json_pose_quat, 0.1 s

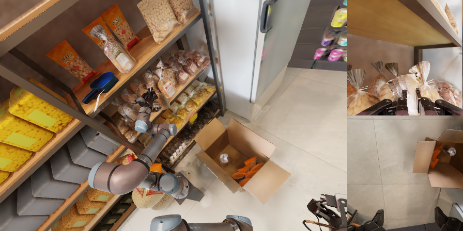R 369 -317 1105, 48 -1 -88, -1 100 -2, 88. L 369 700 1163, 78 63 0, 63 -78 0, 17. Camera 165 -101 1802, 18 60 -78, 67 -65 -35
{"right": {"position": [0.369, -0.317, 1.105], "rotation": [0.248, -0.008, 0.969, -0.009], "gripper": 0.088}, "left": {"position": [0.369, 0.700, 1.163], "rotation": [0.235, -0.667, -0.237, -0.666], "gripper": 0.017}}

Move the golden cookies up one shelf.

{"left": {"rotation": [0.235, -0.668, -0.236, -0.666], "gripper": 0.012}}
